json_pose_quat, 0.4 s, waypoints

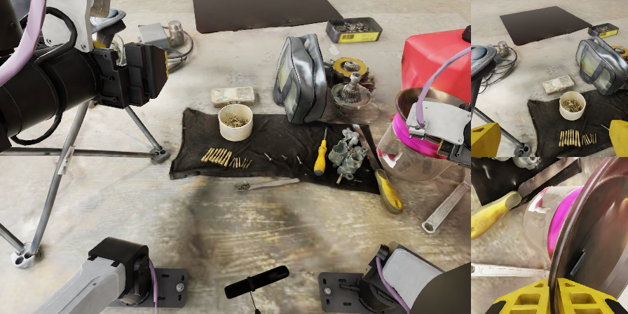R 217 -352 203, 54 -16 -83, 76 -34 56, 4. L 207 181 380, 92 -23 -32, -25 -97 0, 79. Camera -106 25 567, 61 3 -79, 3 -100 -1
{"right": {"position": [0.217, -0.352, 0.203], "rotation": [0.224, 0.796, 0.529, 0.190], "gripper": 0.004}, "left": {"position": [0.207, 0.181, 0.380], "rotation": [0.072, 0.805, -0.101, 0.580], "gripper": 0.079}}

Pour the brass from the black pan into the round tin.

{"right": {"position": [0.241, -0.385, 0.188], "rotation": [0.268, 0.775, 0.540, 0.190], "gripper": 0.000}, "left": {"position": [0.208, 0.181, 0.379], "gripper": 0.080}}
